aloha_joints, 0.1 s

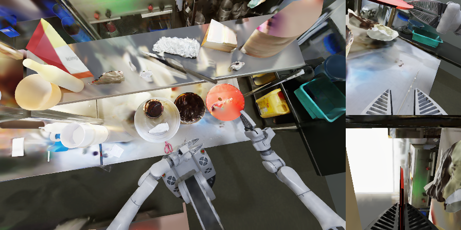R joints -115 -40 22 -104 136 -5 38, 370 -506 198, 100 -5 -5, -5 0 -100, 6. L joints 11 43 79 -107 -55 22 -21, 332 -195 113, -4 -88 -47, -94 -13 32, 35. Camera 483 -86 920, 12 -6 -99, -50 -87 -1
[0.187, 0.744, 1.373, -1.868, -0.966, 0.391, -0.368, 0.29, -2.015, -0.699, 0.383, -1.814, 2.367, -0.093, 0.662, 0.05]

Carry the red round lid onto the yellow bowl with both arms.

[0.289, 0.796, 1.328, -1.971, -1.079, 0.366, -0.201, 0.30, -2.015, -0.699, 0.383, -1.814, 2.367, -0.093, 0.662, 0.00]
